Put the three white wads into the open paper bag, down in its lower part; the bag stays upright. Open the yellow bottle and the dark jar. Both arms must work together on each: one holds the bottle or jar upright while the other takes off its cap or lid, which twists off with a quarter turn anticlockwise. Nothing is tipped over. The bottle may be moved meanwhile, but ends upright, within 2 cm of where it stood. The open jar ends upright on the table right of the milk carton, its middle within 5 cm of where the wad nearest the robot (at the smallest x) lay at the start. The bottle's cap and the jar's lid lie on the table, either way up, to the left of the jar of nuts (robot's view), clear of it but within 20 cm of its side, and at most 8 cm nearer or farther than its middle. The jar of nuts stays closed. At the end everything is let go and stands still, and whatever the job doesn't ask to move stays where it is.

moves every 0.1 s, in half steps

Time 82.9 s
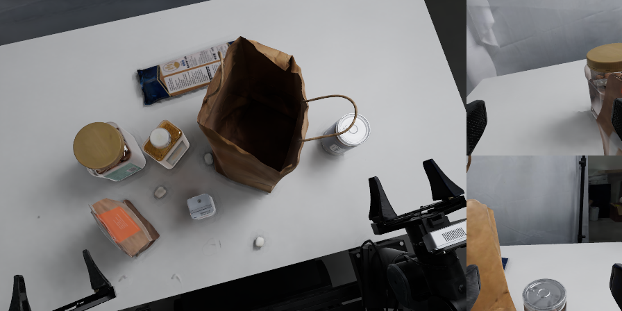C581 R575640267471504596596505529100 L426646227462514591591525534100

R499478504
R500454508
R499418520
R496394530
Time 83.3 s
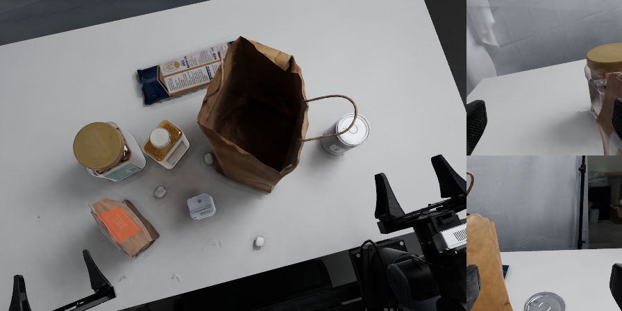C581 R575631269471503596596506529100 L426646227462514591591525534100

R487404534496496493500
R478424535494492486500
R465466528488484474500
R455496519484478467500
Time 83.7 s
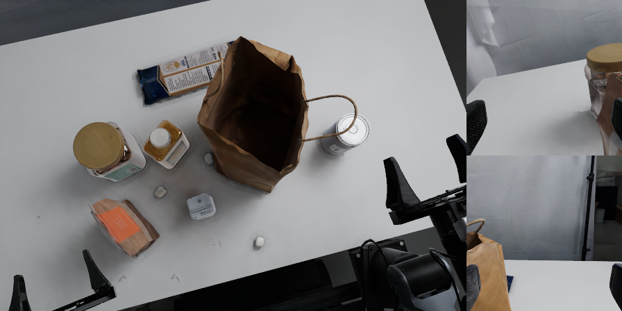C581 R571618273466508594594501534100 L426646227462514591591525534100

R450516509486472461500
R447522504486470459500
R446524500488468459500
R447524496488466461500
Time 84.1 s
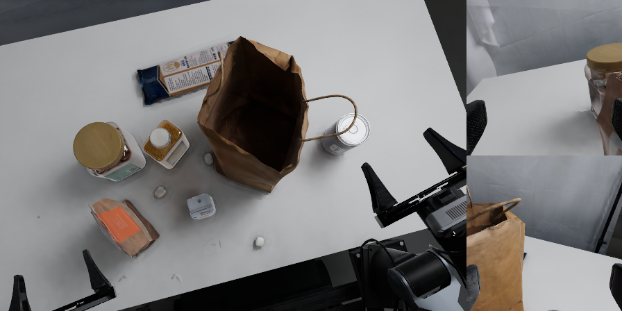C581 R563621273455522586586485549100 L426646227462514591591525534100

R447524490489466464494
R446526485489464466494
R445528483490462468492
R445528481490462468495
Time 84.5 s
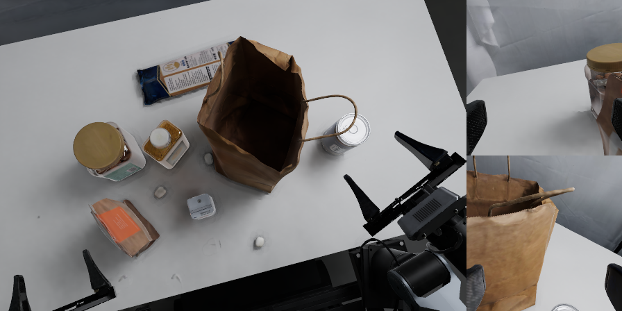C581 R554625270445536575571473565092 L426646227462514591591525534100

R446528477492460469493
R447528473492462469495
R450530470492460469493
R452530470491462471495
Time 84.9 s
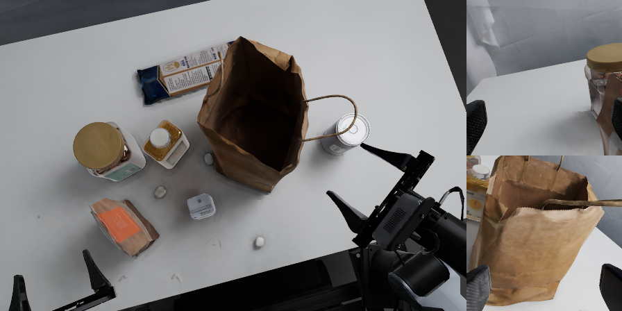C581 R546629265436548560549466580083 L426646227462514591591525534100

R458532470492462469494
R455532467493460471500
R458532464493460471493
R460534464493460471495
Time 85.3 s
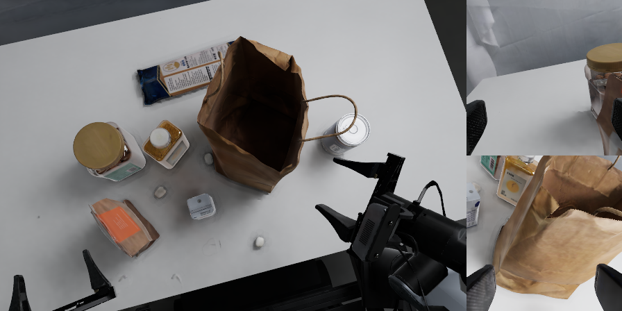C581 R540633260434560544525462589075 L426646227462514591591525534100

R462534463493460471494
R465536461493460471495
R465536459493458471493
R469536461495458472495
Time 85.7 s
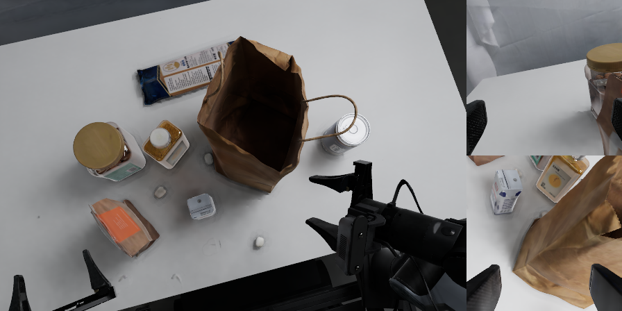C581 R535638254435570530503463593068 L426646227462514591591525534100

R471536461495458472493
R471538461495458474495
R474540460495458474493
R476540460495458474495
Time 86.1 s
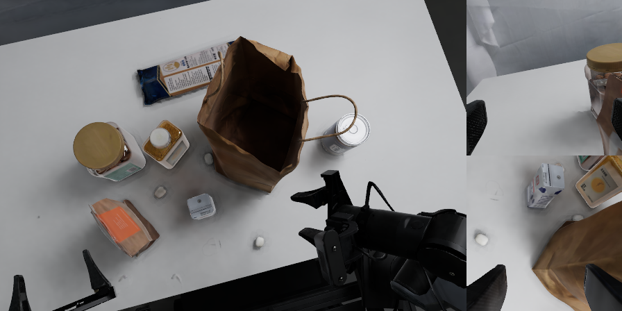C581 R530644247442580512473467590059 L426646227462514591591525534100

R476540460495458474493
R478540461495456474495
R479544463495456474493
R480546466495456474495
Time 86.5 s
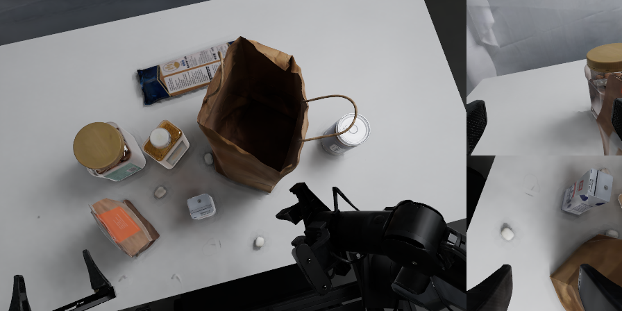C581 R526651241453588497448475582050 L426646227462514591591525534100

R481552470495456474500
R481552472496456476500
R482558476498454477500
R481562478498454477500
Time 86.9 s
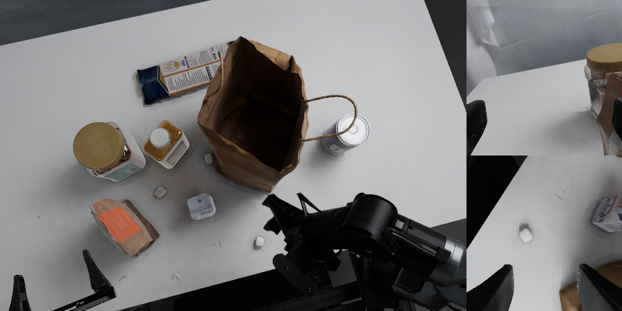C581 R523659237466593487428483567049 L426646227462514591591525534100

R482566481498454477500
R484570481500454477500
R488576484500454477500
R491580487499456479500
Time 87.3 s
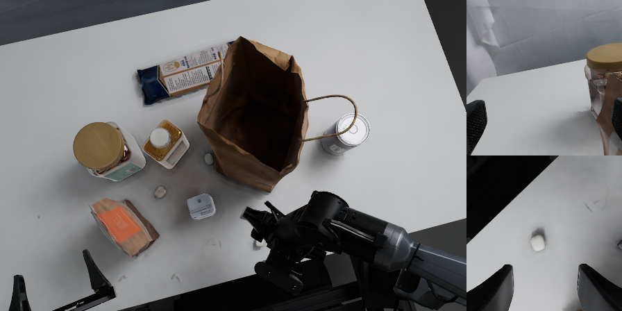C581 R520668234479596480414492550049 L426646227462514591591525534100

R493558494500468485500
R495550496500474492500
R492546498502478494500
R492540498504482495500
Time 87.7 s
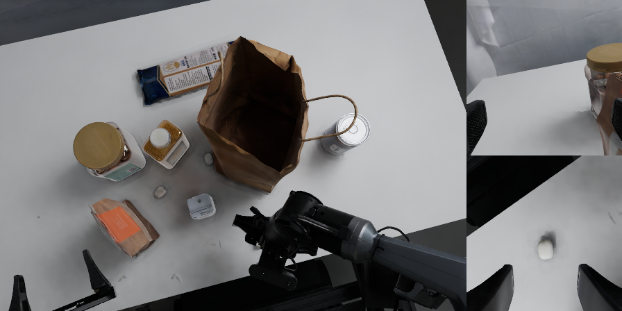C581 R519677232490597476406499534049 L426646227462514591591525534100

R495538496502484494500
R496534499501486496500
R498532499501486496500
R498528499501488496500
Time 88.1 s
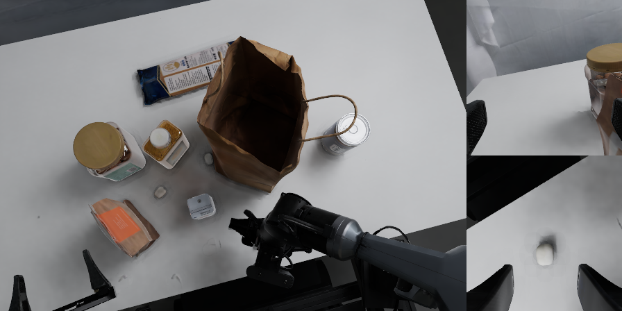C581 R519681232492597476404499529049 L426646227462514591591525534100

R501528498501490496500
R501528498501492496500
R501526498501492498500
R502528499501492496500
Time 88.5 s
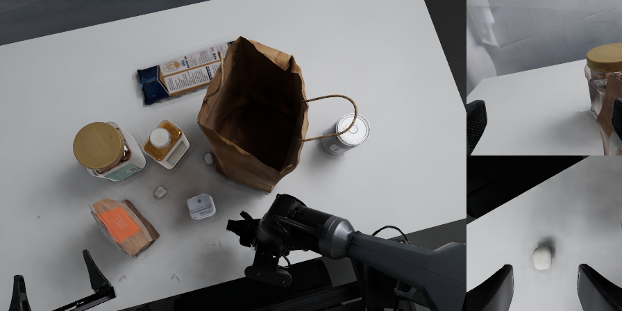C581 R518684232493597477403499525049 L426646227462514591591525534100

R505524497501492496500
R507518498499494496500
R507514498
R507512498
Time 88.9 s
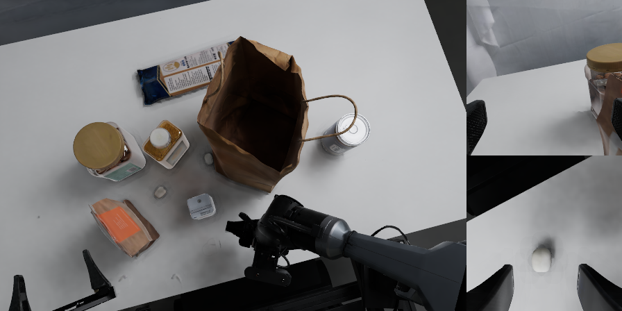C581 R518686232494597477403499523049 L426646227462514591591525534100

R507512498
R507512498
R507510498
R504506499
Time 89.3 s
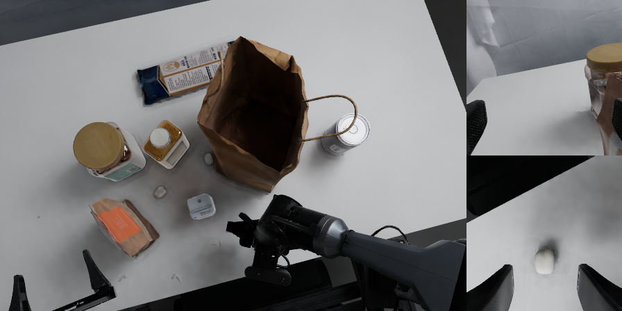C581 R518687232496597476402501522049 L426646227462514591591525534100

hold
hold
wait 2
R500506500
R501512498
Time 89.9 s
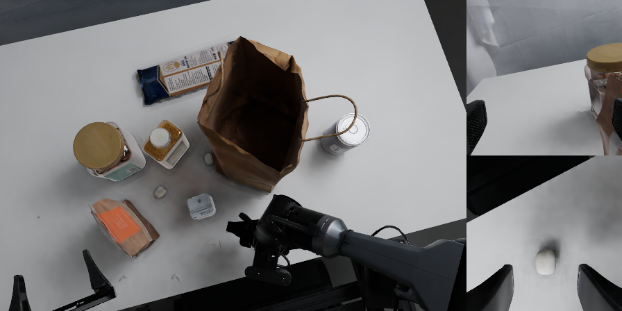C581 R518687232496597476402501522049 L426646227462514591591525534100

R501512498
R499514498
R499514498
R499512498
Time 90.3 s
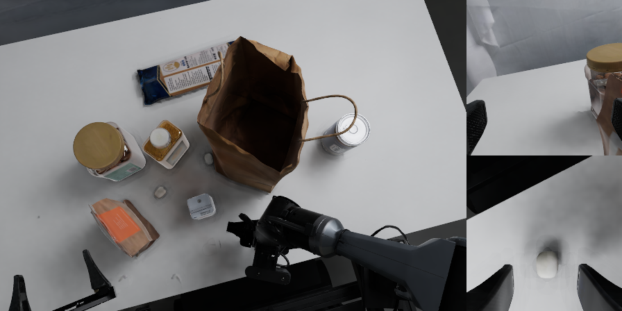C581 R519690232496597477402501521049 L426646227462514591591525534100

R497512497
R497512495
R497512495
R497512495
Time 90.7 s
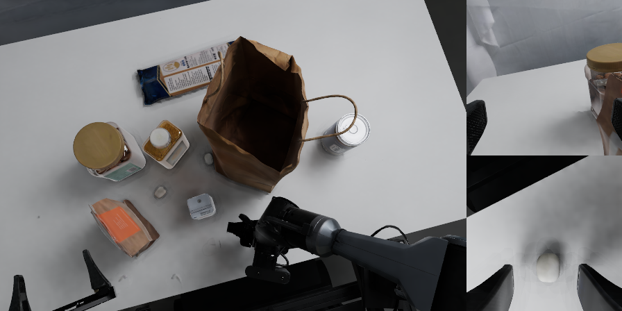C581 R519692232497597477402501521049 L426646227462514591591525534100

R495514495
R495510495
R495512495
R498514493
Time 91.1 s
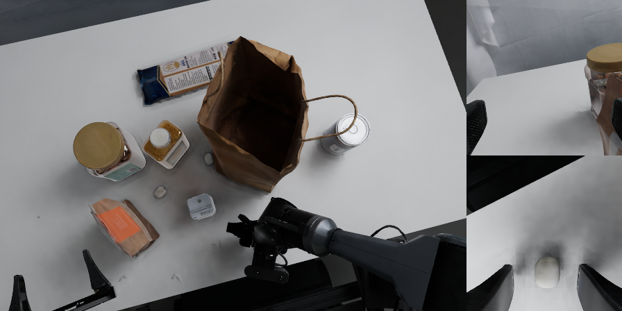C581 R519694231497597477402501521049 L426646227462514591591525534100

R498512493
R497510495
R497510495
R497510495
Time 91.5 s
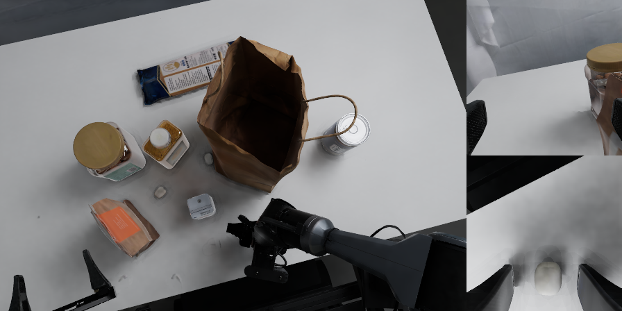C581 R519696231497597477402501521049 L426646227462514591591525534100

R497510495
R497512497
R500500500500500500500
hold
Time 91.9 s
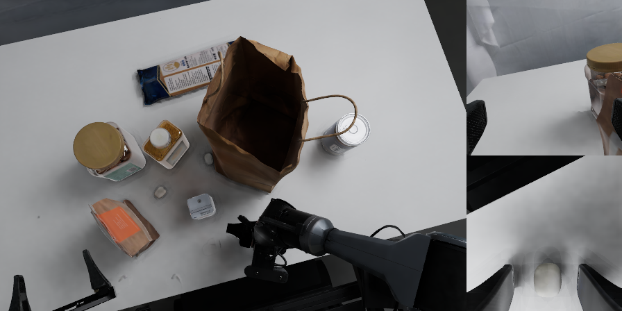C581 R519697231496597477402501520049 L426646227462514591591525534100

hold
hold
R499500502500502500460
R499498504500502500460
R501498502500500500475
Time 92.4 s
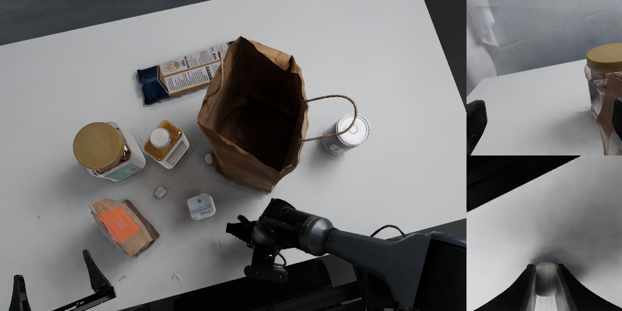C581 R518697231496597477402500520012 L426646227462514591591525534100

R502498501500500500495
hold
hold
R501474504500502500495
R502452509500502500495
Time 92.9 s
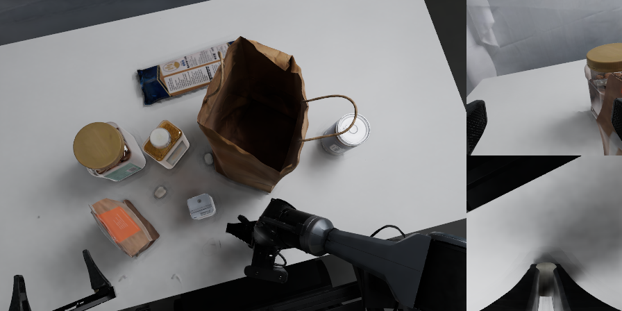C581 R518696231496597477402501520009 L426646227462514591591525534100

R485418519499516504495
R465392530499532510507
R452378539498544516500
R449376542497546518500
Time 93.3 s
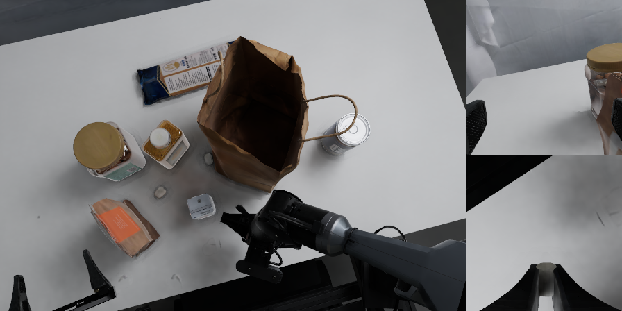C581 R513681236487597479406495535009 L426646227462514591591525534100

R452374545497546520500
R454372546494546521500
R458368549494546523500
R460366549493546525500
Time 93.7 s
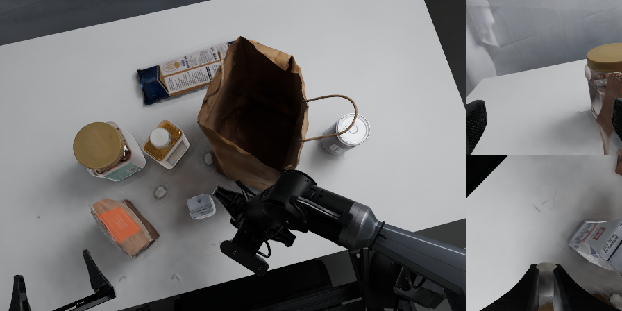C581 R505662244472594483419486557009 L426646227462514591591525534100

R467368551491546525500
R475370555491546526500
R484376560491546525500
R488380565493544525500
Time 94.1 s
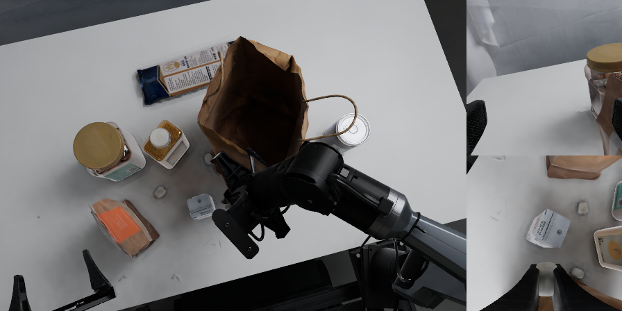C581 R500646253458590488435480573009 L426646227462514591591525534100

R495394563494540523500
R500406560494536521500
R505416559494534521500
R506422562495534519500
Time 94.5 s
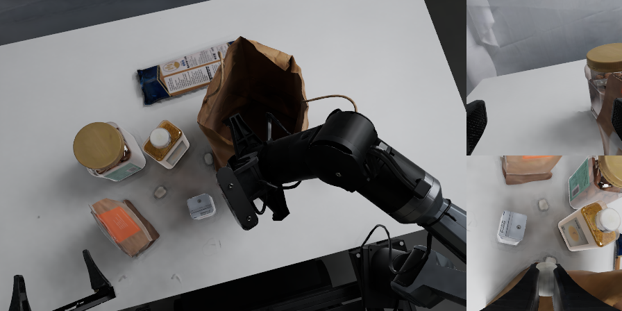C581 R499632265447585497456476587009 L426646227462514591591525534100

R511432567495534517500
R513440572493534517500
R518460578492534512500
R519476582491532510500
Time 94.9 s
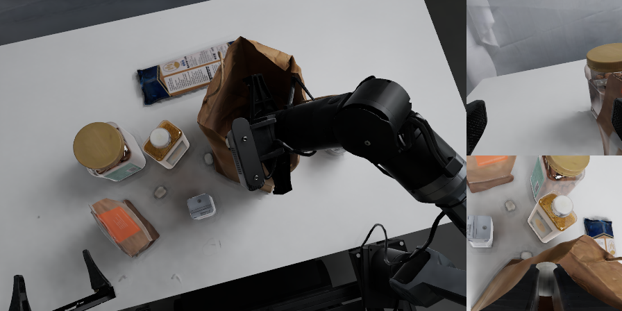C581 R502624278442581506475475594009 L426646227462514591591525534100

R522496581488530505500
R522508581486528505500
R518526569485524500500
R517538561486518498500
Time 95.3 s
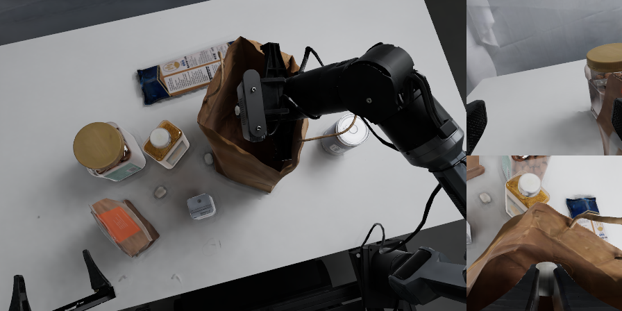C581 R505628290443582510489481598009 L426646227462514591591525534100

R507554541487510494500
R501564527487502494500
R498570516488496491500
R498574514491492489500
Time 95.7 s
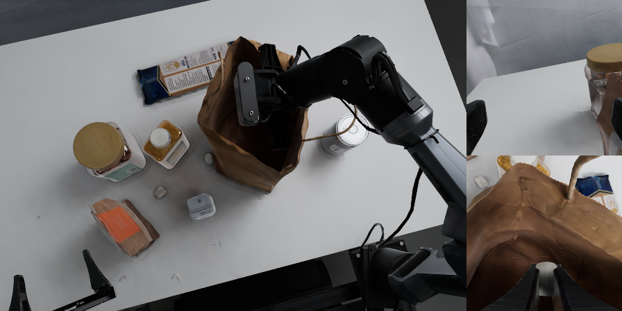C581 R506640294449586503490490599009 L426646227462514591591525534100

R500576508494488484500
R503576505499484481500
R503574505501486475500
R501574502499490473500
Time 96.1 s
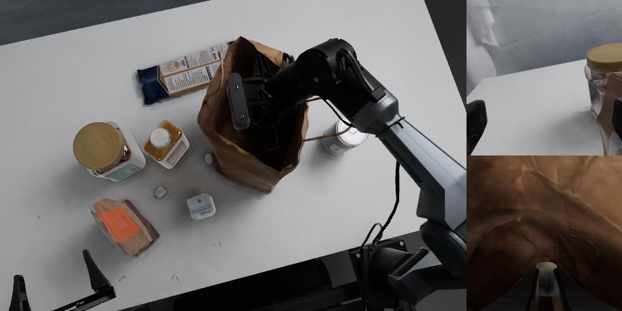C581 R507652295458591498483495598009 L426646227462514591591525534100

R507562504498508470500
R517550507498522470500
R531536508502532469500
R541530509506534469500
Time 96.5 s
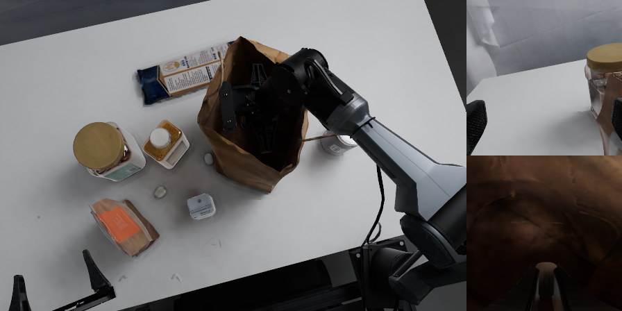C581 R509663295474597499489498599009 L426646227462514591591525534100

R548530505511534466500
R551530502514532462500
R550528507522530467500
R544526512527528470500
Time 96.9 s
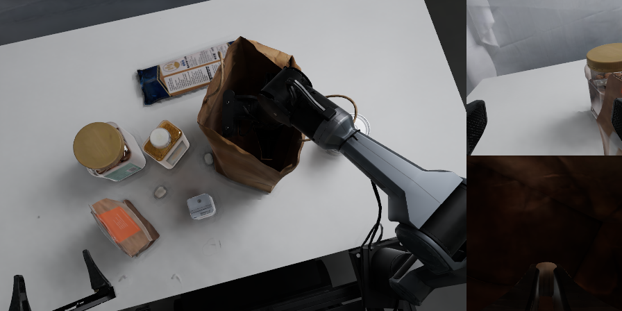C581 R519671295499600509507491599009 L426646227462514591591525534100

R536534514529526477500
R525538513531526484500
R516542502518520488500
R510540494505516491500
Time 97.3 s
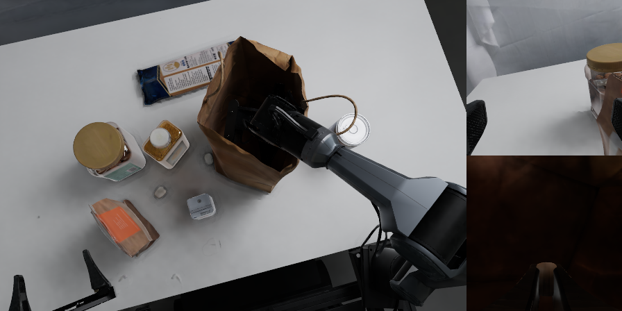C581 R524678295513597520518478596009 L426646227462514591591525534100

R504528493497510495500
R505524489491508494500
R508520488489506493500
R508516488489506493500
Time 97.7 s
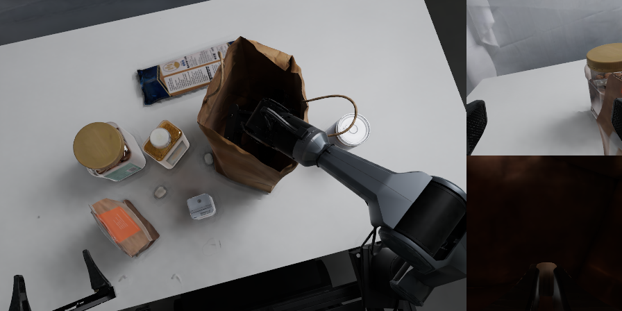C581 R525683294517597517519480596009 L426646227462514591591525534100

R508512488489508493500
R507508489489508493500
R505508489491508494500
R504504493493506494500
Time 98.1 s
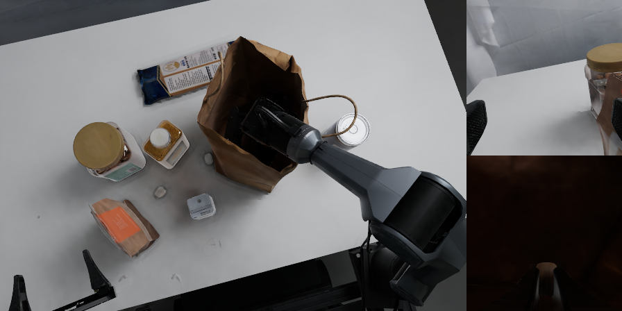C581 R527686292522597511521485597009 L426646227462514591591525534100

R504502493495506495500
R506502493493506494500
R504502493495506495500
R501498496497504497525
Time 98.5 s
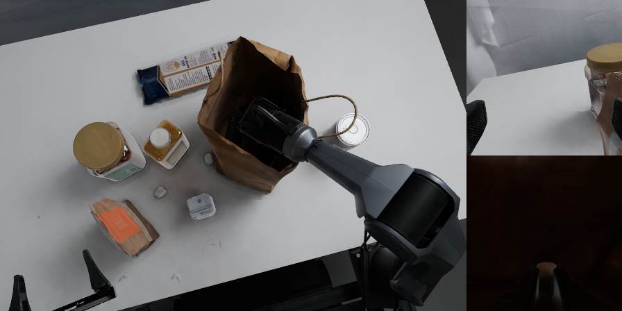C581 R528688291525596508522486597014 L426646227462514591591525534100

R499496498498504499525
R498494499500504500514
R498494499
R498494499
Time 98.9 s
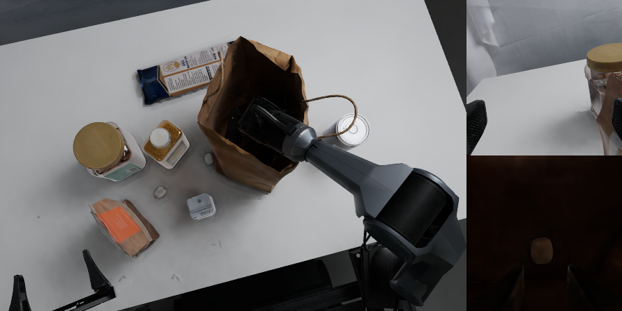C581 R528688291526596508523486596033 L426646227462514591591525534100

R499494498
R499496498
hold
hold
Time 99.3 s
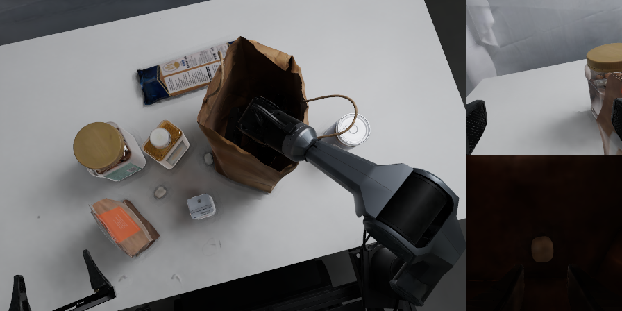C581 R528687291526596507524487596033 L426646227462514591591525534100

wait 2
R492488508506496508500
R486476515510494515500
R476458529521488522500
R471444540530484527500
R473432538523480523500
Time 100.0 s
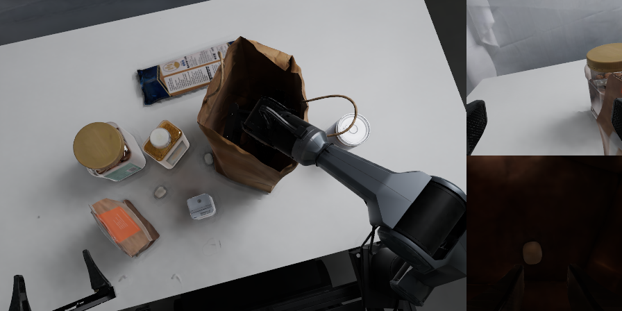C581 R525681294516597516522481596033 L426646227462514591591525534100

R476426533514478518500
R474432518495474519500
R470438504483474524500
R466448497476474529500
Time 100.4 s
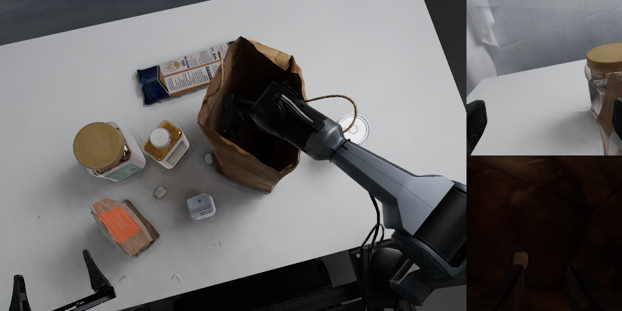C581 R519672296502599515511485598033 L426646227462514591591525534100

R462454494477472531500
R457456497482470535500
R454460500486470536500
R456460501492468537500
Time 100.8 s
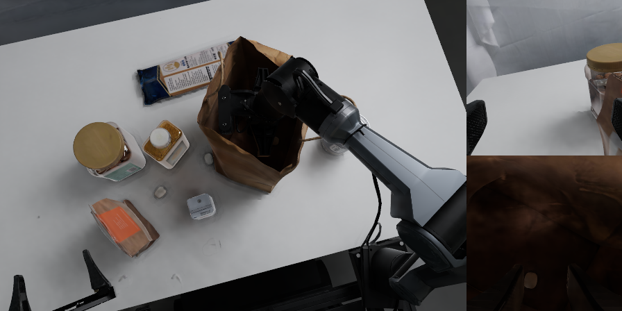C581 R511665295482598503497497600033 L426646227462514591591525534100

R458458501496466536500
R469450498501466534500
R478438498506468533500
R491424504508488533500
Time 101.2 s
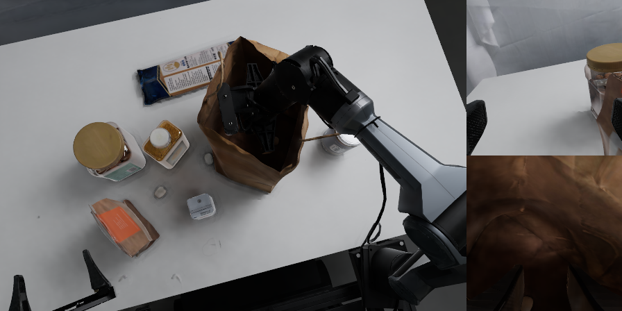C581 R506660294467594496482498598033 L426646227462514591591525534100

R499412512508504533500
R501408511506514531500
R502410507507516527500
R502400501510516525500
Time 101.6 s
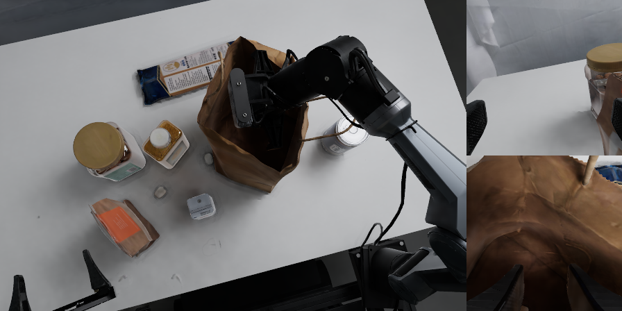C581 R506644294451587500486492599033 L426646227462514591591525534100

R503388497514516525500
R500394485516510519500
R493404473519502514500
R482432454517494507500
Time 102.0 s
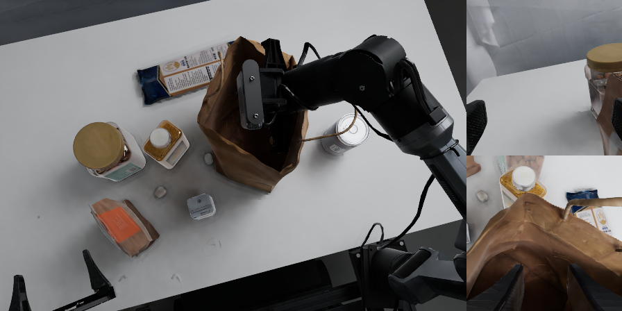C581 R505629291443582509491484598033 L426646227462514591591525534100

R471456438517486498500
R462474436516480496500
R454482440516478496500
R446490446513478497500
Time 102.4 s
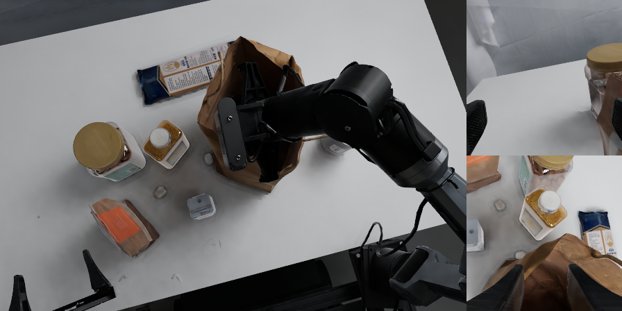C581 R499625281444583508481478596033 L426646227462514591591525534100

R443496451513478497500
R440516461510480492506
R438534469507482489506
R440548475505484489505
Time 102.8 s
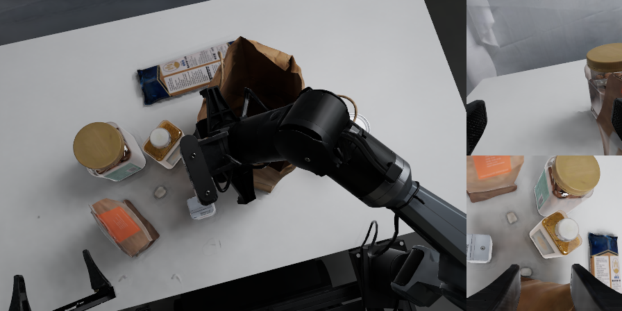C581 R487627271446584504467474591039 L426646227462514591591525534100

R442556478503484488500
R445560483503486488500
R446560485505486489500
R448562486505486489505
